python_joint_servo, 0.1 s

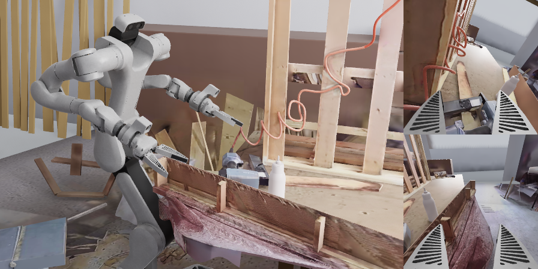R joints -144 5 8 -166 5 -25 7, 216 -254 212, 92 1 -39, -1 -100 -3, 119. L joints 142 -17 -8 -167 -18 30 -10, 220 253 221, 93 -1 -37, 13 -93 33, 119. Base. Camera 1009 -1521 877, -45 83 -34, 88 48 0
right.servo_j([-2.517, 0.084, 0.134, -2.895, 0.088, -0.431, 0.119])
right.gripper.move(0.119)
left.servo_j([2.481, -0.298, -0.144, -2.915, -0.314, 0.525, -0.179])
left.gripper.move(0.119)
base.move(0.000, 0.000, 0.000)

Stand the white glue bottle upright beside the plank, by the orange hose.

base.move(0.010, -0.001, -0.004)
